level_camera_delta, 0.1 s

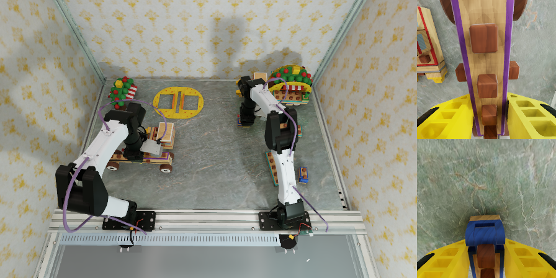R 186 928 624, 0 100 -2, -1 -2 -100, 32. L -263 824 393, -1 100 -2, -5 -2 -100, 31. Camera 954, 1 87 49, 100 -1 0

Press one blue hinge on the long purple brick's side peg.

R501477499500500500468 L530490498501478494469
